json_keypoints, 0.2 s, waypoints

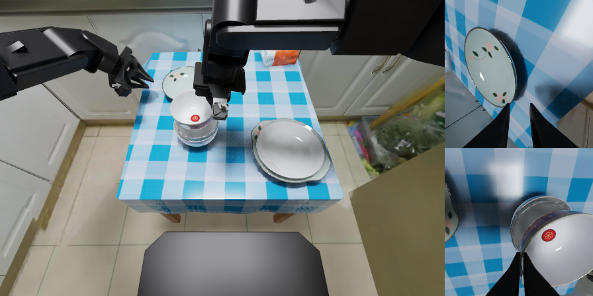R 533 48 129, 0 17 -99, 0 99 17, 4. L 684 257 66, 22 -57 -79, -29 73 -61, 24. Base. Camera 218 26 489, 49 1 -87, 0 -100 -1
{"right": {"points": [533.4, 28.2, 247.8, 533.3, 36.2, 127.4, 533.3, 59.9, 131.4]}, "left": {"points": [658.0, 326.0, 160.8, 677.8, 273.2, 52.6, 690.6, 241.3, 79.3]}, "base": [0.0, 0.0, 0.000]}

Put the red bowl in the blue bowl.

{"right": {"points": [533.5, 28.3, 246.8, 533.4, 38.0, 126.7, 533.4, 57.7, 130.0]}, "left": {"points": [658.0, 325.9, 160.9, 677.5, 273.8, 52.1, 690.8, 240.4, 80.0]}}
